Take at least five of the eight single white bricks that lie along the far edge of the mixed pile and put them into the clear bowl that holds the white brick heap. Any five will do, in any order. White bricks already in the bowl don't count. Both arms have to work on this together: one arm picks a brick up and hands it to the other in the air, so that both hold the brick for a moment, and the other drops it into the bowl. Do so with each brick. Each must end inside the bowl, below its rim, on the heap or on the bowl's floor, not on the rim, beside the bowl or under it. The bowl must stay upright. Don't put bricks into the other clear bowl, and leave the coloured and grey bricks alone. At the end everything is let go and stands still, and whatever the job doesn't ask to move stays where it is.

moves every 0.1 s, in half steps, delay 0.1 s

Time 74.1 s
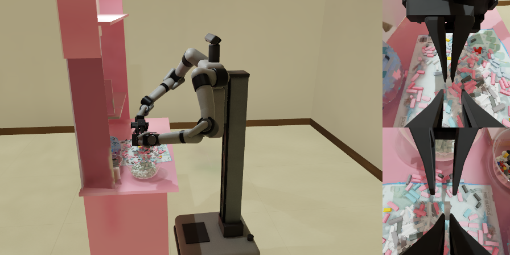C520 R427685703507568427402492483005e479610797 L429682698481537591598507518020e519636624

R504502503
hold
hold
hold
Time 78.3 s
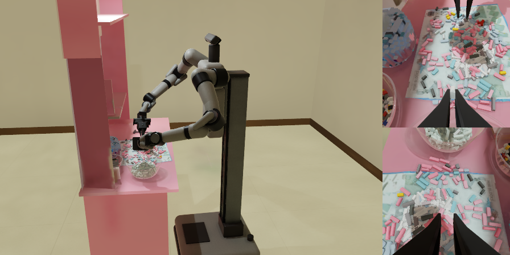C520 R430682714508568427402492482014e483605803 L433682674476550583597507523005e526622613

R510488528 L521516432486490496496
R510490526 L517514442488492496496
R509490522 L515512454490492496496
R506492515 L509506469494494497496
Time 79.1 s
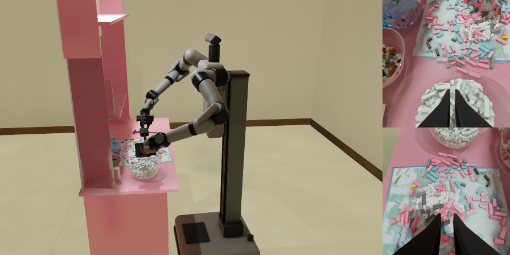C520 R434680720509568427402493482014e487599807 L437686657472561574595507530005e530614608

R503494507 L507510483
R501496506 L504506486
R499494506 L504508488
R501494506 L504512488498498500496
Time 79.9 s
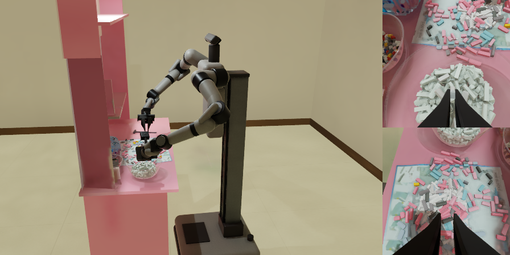C520 R435679722509568428402494482014e488598808 L439689653472563572595507531005e530613608

R498496500
R498496502
R498496502
hold
hold
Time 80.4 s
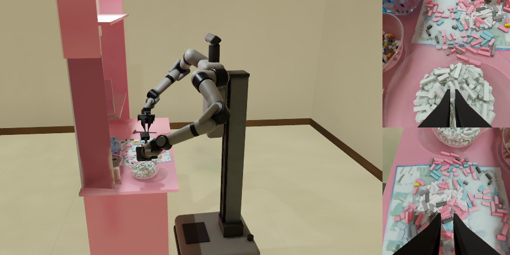C520 R435679722509568427402493482014e488598808 L439689653472563572595507531005e530613608

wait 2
L500506502
L500514502
L499518504
L499518506
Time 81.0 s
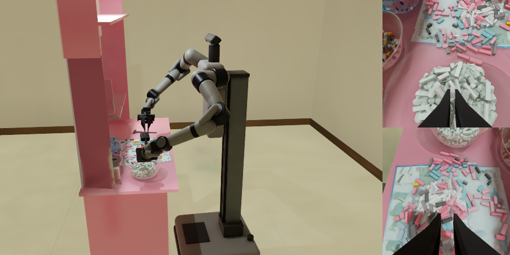C520 R435679722508568427402493482014e488597808 L438691653471563572594507532005e530615609

L501514506
L501512504
L504508503
L504506503
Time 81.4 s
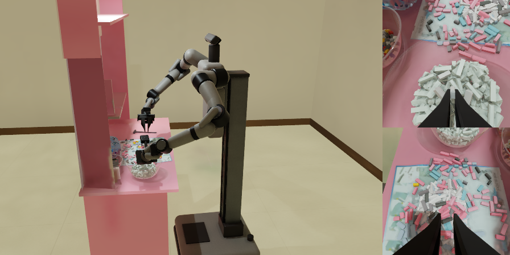C520 R435679722508568427402493482014e488597808 L438694653470563572594508532005e530618610

L504502503500500498516
L504502503500500498516
L504500503500502498513
L504500503
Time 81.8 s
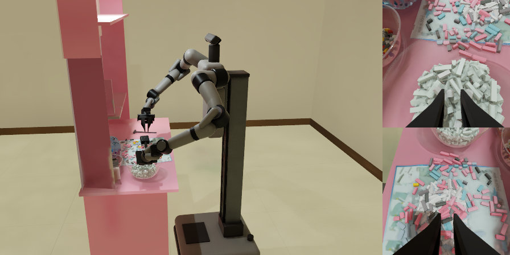C520 R435679722508568427402493482014e488597808 L438694653470563572594508533018e530618610

L504500503
L504498503
L502498502
L502480498
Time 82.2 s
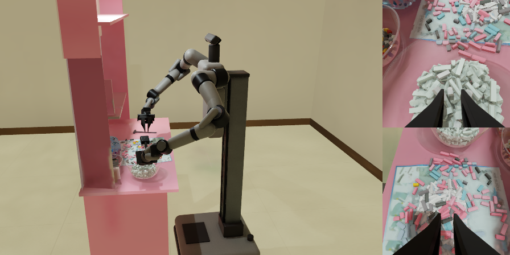C520 R435679722508568427402493482014e488597808 L438695653471563572594507532019e530617610

L505464495
L513444482
L519434471
L518440462
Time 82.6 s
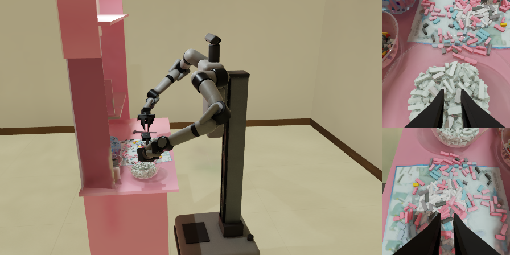C520 R435679722508568427402493482014e488597808 L441688652473563573595505531019e531612607

L516450464
L510466475
L505474483
L499484492
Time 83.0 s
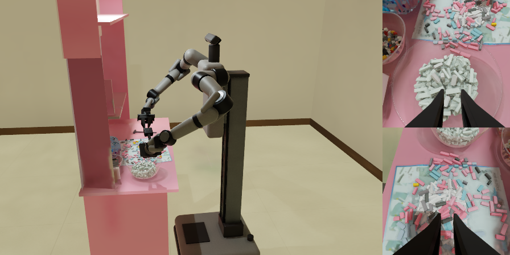C520 R435679722508568427402493482014e488597808 L445681646473564572595505531019e532600604

L496488499
L496492501
L496492501
L494492501
L494492501
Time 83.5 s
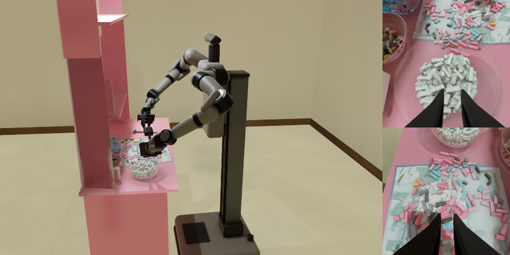C520 R435679722508568427402493482014e488597808 L445680645473564572595505531019e532599604

L496492501
L498494502
hold
hold
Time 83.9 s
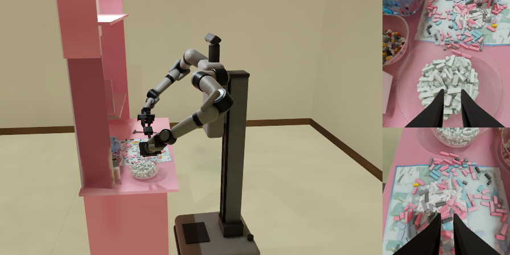C520 R435679722508568427402493482014e488597808 L444679645472563572595506532019e532598604

hold
hold
hold
hold
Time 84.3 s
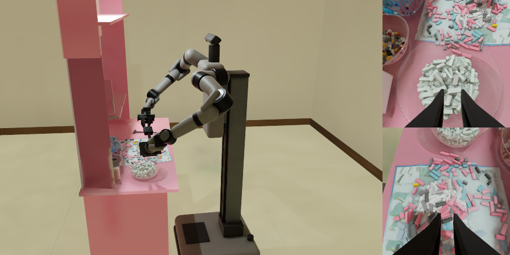C520 R435679722508568427402493482014e488597808 L444679645472563572595506532019e532598604

hold
hold
hold
hold
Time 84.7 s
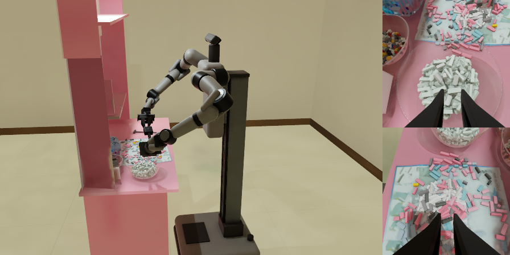C520 R435679722508568427402493482014e488597808 L444679645472563572595506532019e532598604

hold
hold
hold
hold
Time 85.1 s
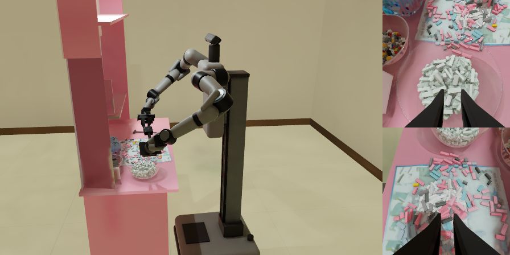C520 R435679722508568427402493482014e488597808 L444679645472563572595506532019e532598604

done
